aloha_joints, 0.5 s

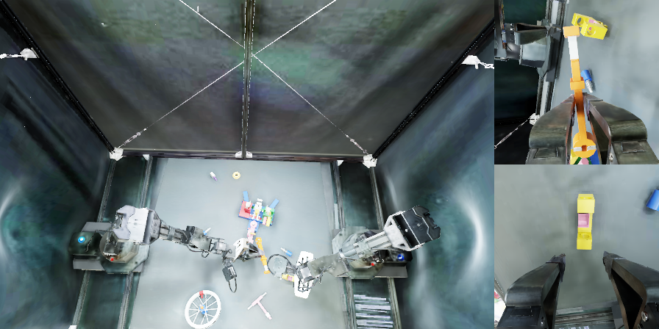R joints 21 -9 43 2 50 34, -109 -219 82, -5 7 -100, 97 -23 -6, 37. L joints -1 24 33 9 -39 70, -24 -76 87, -12 -93 -34, -23 36 -90, 7. Camera -202 5 1269, 43 -2 -90, 2 -100 3
[-0.011, 0.413, 0.574, 0.154, -0.674, 1.214, 0.12, 0.363, -0.162, 0.756, 0.029, 0.881, 0.598, 0.62]

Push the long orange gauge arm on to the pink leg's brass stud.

[0.095, 0.380, 0.714, 0.396, -0.926, 0.776, 0.00, 0.232, -0.364, 0.962, 0.204, 0.505, 0.365, 0.48]
